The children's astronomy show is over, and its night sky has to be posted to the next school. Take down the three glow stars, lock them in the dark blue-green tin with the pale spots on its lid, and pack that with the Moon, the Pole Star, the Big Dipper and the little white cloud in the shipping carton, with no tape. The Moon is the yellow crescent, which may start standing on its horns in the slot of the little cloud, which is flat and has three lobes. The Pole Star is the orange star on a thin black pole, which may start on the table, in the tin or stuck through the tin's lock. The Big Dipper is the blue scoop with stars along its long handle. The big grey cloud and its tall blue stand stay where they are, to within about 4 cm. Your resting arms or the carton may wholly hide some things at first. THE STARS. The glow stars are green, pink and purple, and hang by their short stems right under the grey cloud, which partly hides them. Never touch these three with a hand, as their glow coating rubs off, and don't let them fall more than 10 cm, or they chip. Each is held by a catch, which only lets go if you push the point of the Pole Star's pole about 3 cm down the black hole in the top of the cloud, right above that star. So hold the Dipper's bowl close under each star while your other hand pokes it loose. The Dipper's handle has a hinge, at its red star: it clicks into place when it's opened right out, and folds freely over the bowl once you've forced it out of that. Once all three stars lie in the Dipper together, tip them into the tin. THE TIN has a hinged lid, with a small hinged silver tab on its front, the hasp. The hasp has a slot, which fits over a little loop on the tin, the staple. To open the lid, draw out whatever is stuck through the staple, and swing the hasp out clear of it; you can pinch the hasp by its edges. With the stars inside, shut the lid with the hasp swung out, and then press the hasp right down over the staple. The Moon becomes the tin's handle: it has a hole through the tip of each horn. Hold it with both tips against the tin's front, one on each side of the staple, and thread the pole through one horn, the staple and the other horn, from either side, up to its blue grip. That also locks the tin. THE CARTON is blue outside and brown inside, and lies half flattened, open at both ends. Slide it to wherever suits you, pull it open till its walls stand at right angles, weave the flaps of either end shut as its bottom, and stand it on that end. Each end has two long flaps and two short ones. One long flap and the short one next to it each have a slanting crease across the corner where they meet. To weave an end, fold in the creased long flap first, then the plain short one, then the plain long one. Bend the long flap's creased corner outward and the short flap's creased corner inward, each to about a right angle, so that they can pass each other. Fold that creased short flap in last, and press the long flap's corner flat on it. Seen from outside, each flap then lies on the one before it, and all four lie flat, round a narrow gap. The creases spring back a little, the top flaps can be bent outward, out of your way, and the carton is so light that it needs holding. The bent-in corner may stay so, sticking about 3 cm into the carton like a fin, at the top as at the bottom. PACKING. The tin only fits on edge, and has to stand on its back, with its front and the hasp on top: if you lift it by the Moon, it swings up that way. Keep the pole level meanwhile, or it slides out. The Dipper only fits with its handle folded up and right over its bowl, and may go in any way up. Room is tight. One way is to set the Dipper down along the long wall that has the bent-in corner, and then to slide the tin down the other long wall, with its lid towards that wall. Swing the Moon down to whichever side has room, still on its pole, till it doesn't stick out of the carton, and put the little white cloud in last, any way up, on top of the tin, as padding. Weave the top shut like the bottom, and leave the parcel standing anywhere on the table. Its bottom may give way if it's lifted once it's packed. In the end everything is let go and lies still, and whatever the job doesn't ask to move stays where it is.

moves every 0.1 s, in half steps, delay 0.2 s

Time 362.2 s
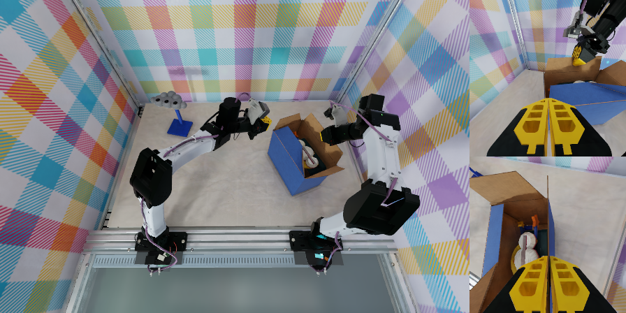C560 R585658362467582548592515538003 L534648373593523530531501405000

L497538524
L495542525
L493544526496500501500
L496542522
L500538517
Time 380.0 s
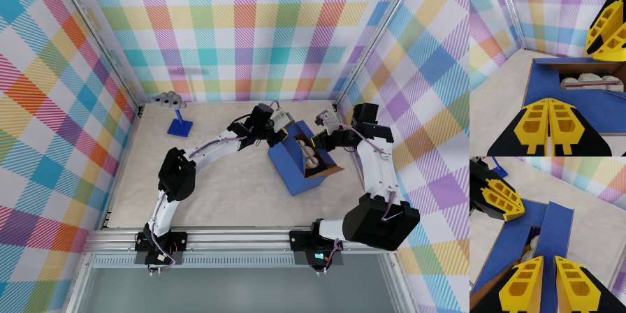C560 R576660359458573554580501560015 L552664370580549534538501408000

R495516496502500496500 L473436456498498501500
R498518497 L467414440499496498500
R499520496 L468390430503496493500
R498522494499502496500 L471366428507496486500
R498512494 L481368450512498482500
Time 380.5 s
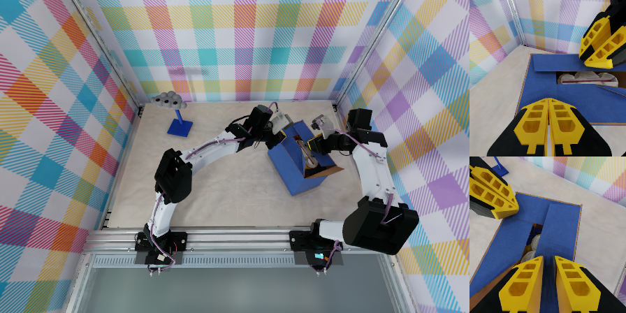C560 R575664359458573554580501560015 L549664364577555533540499408000

R498510494 L489366473516498477500
R496510491 L494360466522496471500
R496510491 L497354473525494469500
R498510489 L503344479527496465500
R499510491495502496500 L511326498531498460500
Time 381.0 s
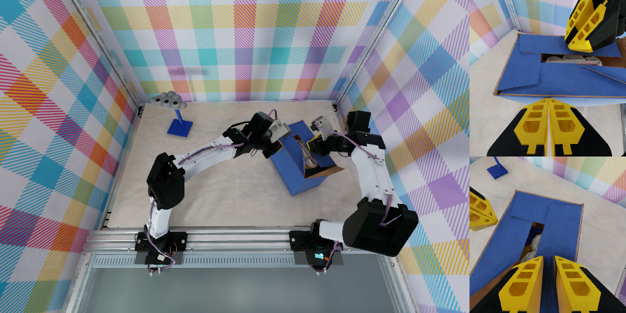C560 R574664359458572555580500561015 L545668356572563530541496409000

R499510491495502496500 L506328508531498460500
R499510491495502496500 L507332510529498461500
R499510491495502496500 L507332510529498461500
R501510490495502496500 L508338509529498461500
R501510490493502497500 L511356509526500463500
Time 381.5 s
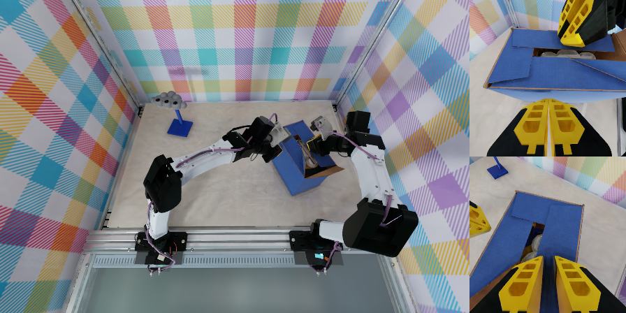C560 R574664359458572556580499561015 L545666353572563530542496409000

R499512488493500500500 L508384480522498468500
R499512488493500500500 L506420455518496476500
R506508491493498500500 L498462429509494484500
R513502494493498500500 L497500413503494493500
R519498499493498500500 L494520415501492497500
